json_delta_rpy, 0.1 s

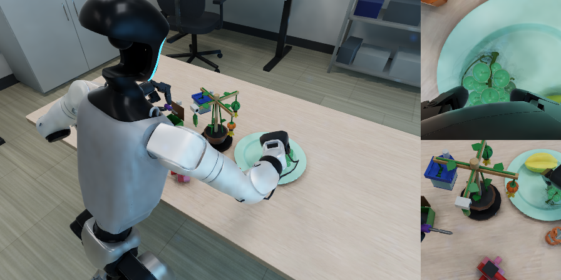R 365 -169 41, 5 -5 -100, 63 78 -1, 50, tips -36 53 134, -38 111 127, -59 42 53. L 217 159 184, 28 -81 -52, 83 -7 55, 13, tips 23 74 116, 24 95 119, 54 44 49. Camera -220 -413 694, 55 48 -68, 66 -75 0

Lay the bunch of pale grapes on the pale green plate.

{"right": {"position": {"x": 0.2, "y": -0.2, "z": -2.1}, "grip": 0.04}, "left": {"grip": 0.00}}
